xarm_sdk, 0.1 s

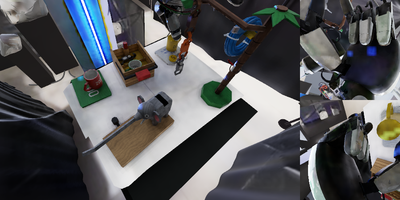R 310 210 79, 26 7 -96, 90 -37 22, 60, tips 12 114 79, 15 28 84, 15 73 13, 34 72 4, 50 73 -9. L 494 231 255, 30 -49 -82, 49 -66 57, 33, tips 35 -105 68, 35 -44 70, 19 -73 9, 32 -72 -5, 47 -70 -19. Camera 668 -182 402, -41 33 -85, 60 80 2
right.set_servo_cartesian([309.9, 209.9, 79.2, 167.2, -9.3, 69.9])
right.set_gripper_position(514)
right.move_thumb(11.6, 113.5, 79.3)
right.move_index(14.7, 27.9, 84.4)
right.move_middle(14.9, 73.2, 12.6)
right.move_ring(34.2, 71.8, 3.7)
right.move_little(50.2, 73.3, -8.9)
left.set_servo_cartesian([493.7, 231.3, 255.0, 145.2, 2.5, 35.0])
left.set_gripper_position(300)
left.move_thumb(35.3, -104.7, 67.6)
left.move_index(34.5, -44.3, 69.9)
left.move_middle(18.7, -72.6, 9.3)
left.move_ring(31.6, -71.6, -4.7)
left.move_little(46.7, -70.3, -18.6)

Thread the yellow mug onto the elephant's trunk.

right.set_servo_cartesian([313.6, 208.3, 67.6, 167.2, -9.4, 70.3])
right.set_gripper_position(567)
right.move_thumb(11.7, 112.9, 79.3)
right.move_index(14.7, 28.6, 84.4)
right.move_little(50.2, 73.3, -9.0)
left.set_servo_cartesian([493.7, 231.2, 255.0, 145.1, 2.6, 35.0])
left.set_gripper_position(333)
left.move_index(34.5, -44.4, 69.9)
